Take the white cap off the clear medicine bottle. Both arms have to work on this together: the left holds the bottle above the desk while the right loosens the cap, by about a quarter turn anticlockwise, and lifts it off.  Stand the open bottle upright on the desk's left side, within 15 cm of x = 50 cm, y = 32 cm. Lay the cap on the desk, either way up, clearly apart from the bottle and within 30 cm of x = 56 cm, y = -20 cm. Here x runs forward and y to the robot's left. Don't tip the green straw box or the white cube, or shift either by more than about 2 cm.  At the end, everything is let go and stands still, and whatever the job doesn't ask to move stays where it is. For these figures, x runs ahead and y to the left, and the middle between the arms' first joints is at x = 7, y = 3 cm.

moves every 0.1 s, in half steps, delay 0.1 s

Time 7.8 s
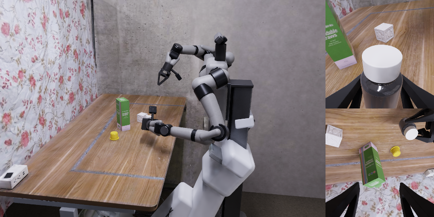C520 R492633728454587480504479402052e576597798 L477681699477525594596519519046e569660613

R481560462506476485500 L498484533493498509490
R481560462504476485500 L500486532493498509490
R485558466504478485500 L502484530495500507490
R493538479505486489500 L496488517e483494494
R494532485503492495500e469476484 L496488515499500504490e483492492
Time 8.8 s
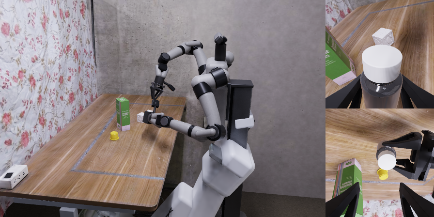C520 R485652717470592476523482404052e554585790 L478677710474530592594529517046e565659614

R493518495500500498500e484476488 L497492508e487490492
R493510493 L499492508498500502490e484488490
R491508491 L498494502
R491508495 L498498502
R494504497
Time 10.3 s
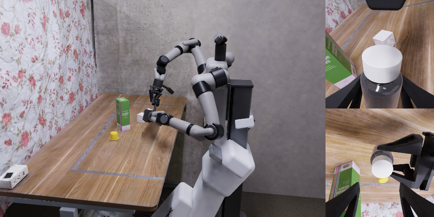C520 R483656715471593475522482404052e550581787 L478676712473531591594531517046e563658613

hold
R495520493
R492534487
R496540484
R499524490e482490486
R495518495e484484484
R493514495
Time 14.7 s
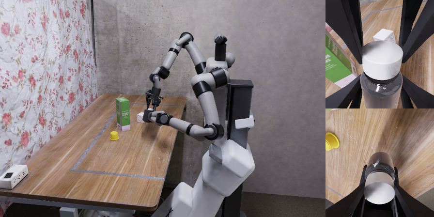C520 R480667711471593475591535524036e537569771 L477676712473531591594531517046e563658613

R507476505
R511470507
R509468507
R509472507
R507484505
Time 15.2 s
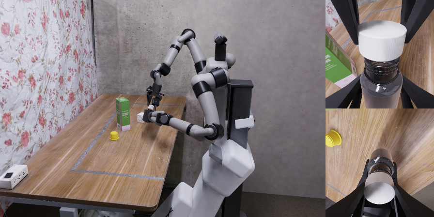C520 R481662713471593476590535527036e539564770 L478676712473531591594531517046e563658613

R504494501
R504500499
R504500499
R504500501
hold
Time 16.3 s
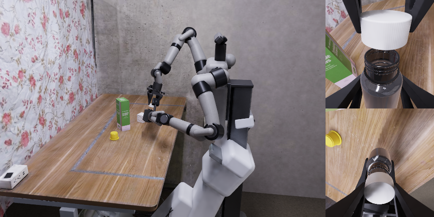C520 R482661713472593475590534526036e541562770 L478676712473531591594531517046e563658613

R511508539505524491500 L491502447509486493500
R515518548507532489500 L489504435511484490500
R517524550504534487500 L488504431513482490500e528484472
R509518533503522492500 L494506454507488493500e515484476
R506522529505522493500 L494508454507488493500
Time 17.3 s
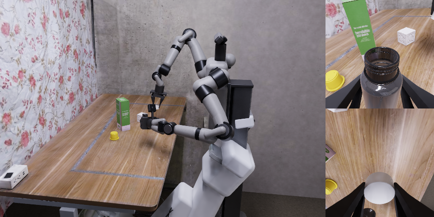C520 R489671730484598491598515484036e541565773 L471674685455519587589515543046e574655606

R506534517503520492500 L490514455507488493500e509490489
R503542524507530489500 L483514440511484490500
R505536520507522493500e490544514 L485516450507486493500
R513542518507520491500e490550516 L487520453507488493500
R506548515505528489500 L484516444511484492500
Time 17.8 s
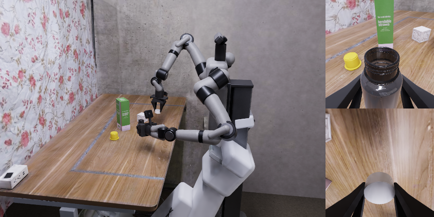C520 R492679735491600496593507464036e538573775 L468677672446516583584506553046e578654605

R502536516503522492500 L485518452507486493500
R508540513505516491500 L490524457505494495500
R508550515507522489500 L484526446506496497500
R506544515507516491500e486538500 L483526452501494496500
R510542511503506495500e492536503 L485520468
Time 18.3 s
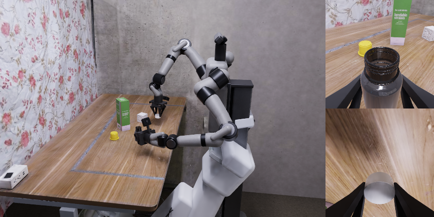C520 R492689737499600499584501446036e534581775 L465684660441515579580499560046e579655606

R503542508 L486524470
R499538508 L485536464
R499526508 L494520487
R499522504 L495516495
R494522503 L495518497
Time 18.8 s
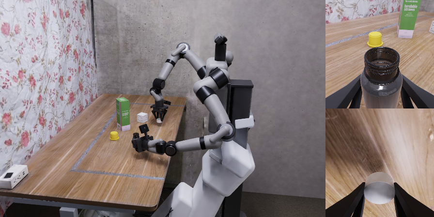C520 R494696739501600499583499444036e533587776 L462689653440514579579499561046e577656607

R497524505 L497526494
R499522504 L500520498
R497518505 L498516498
R497518505 L498514498
R497518505 L498514498
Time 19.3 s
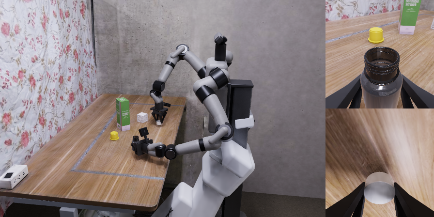C520 R494700739501600499583499444036e532589775 L461693652440514579579499561046e575657608

R499518504 L498514498
R499514504 L498512498
R497510505 L498506500
R494506503 L500504502
R494504503 L502504502
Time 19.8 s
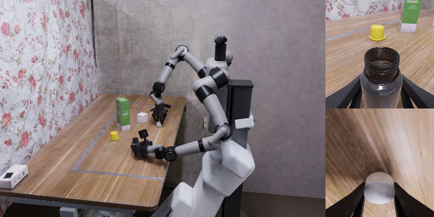C520 R494702739501600499583499444036e532591775 L461695651440514579579499561046e574658609

R496504503 L500504502
R496504503 L500504502
R498504502 L502504502
L502504500
hold
hold
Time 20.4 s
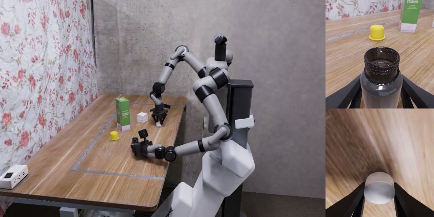C520 R494703739500600500583500445036e531591775 L461695651440514579579499561046e574658609

R500500500500498500525 L502502500500500500535
R500500500500498500525 L500502500500500500535
R502500500500500500516 L500498500500500500524
L500496500500500502506
hold
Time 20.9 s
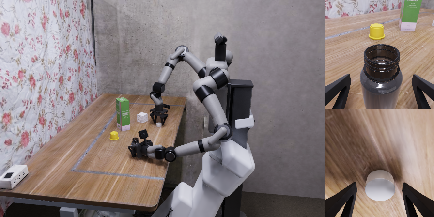C520 R493703739499600500584501445059e531591775 L461696651440514579579499561079e574658609

hold
hold
R500488500 L509496489
R500476500 L517494477
R500454502 L529484460
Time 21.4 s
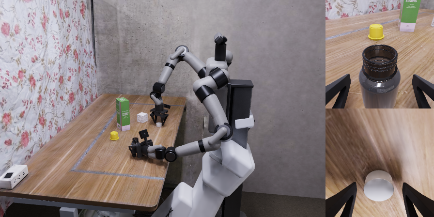C520 R494702739500600500584500446059e532590775 L462696650440514579580499561080e575657609

R499436506 L537474448
R498446502 L531480463
R500442502 L532472469
R507432505 L533450465
R507430507 L525444464
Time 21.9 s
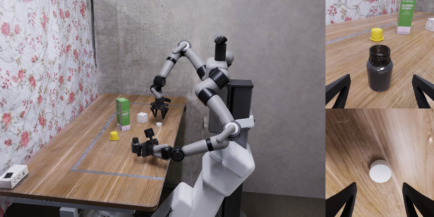C520 R494690741499600501584501446059e535583777 L469687640440513579579500561080e584653605

R501436508 L522452483
R505464505 L515478494
R502484500 L506496499
R504496499 L503504504
R504496499
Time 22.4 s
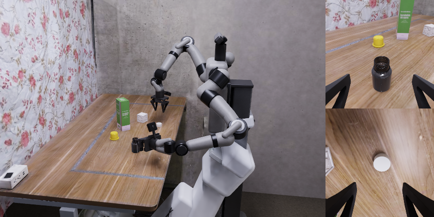C520 R494681742498600500584502445059e540577779 L472679636440513579579501561080e589650603

R504496499
R504496499
R504498497
hold
hold
hold
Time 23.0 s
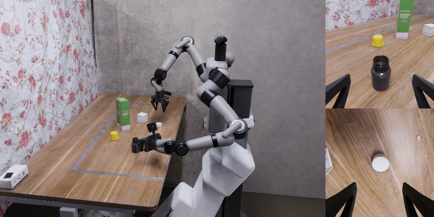C520 R495681742499600500584501445059e540577779 L473679636440513579579500561080e589650603

hold
hold
hold
hold
hold
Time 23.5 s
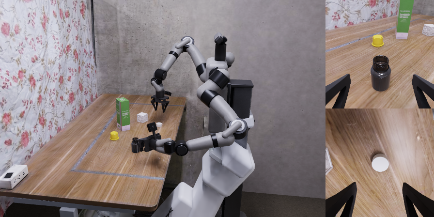C520 R495681742499600501584501445059e540577779 L473679636440513579579500561080e589650603

hold
hold
hold
hold
hold
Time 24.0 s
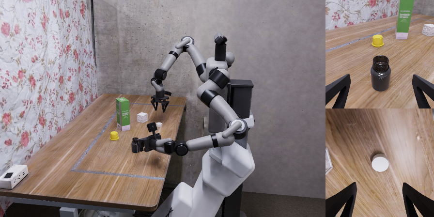C520 R495681742499600500584501445059e540577779 L473679636440513579579500561080e589650603

done
